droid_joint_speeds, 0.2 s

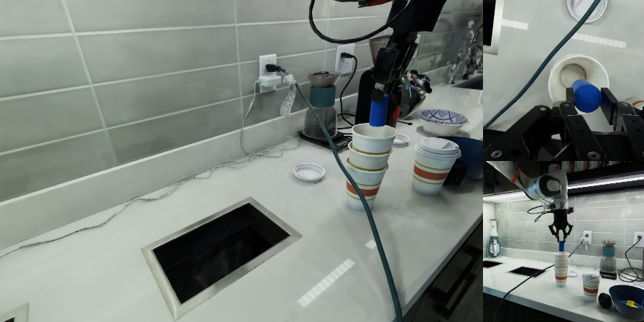R joints 11 4 2 -107 6 121 146, 603 165 269, 13 13 -98, 72 -69 1, 29. Camera 97 429 397, 89 4 -46, 1 -100 -6

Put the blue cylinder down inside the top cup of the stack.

[0.02, 0.14, 0.00, -0.13, -0.06, 0.21, 0.03, 0.78]
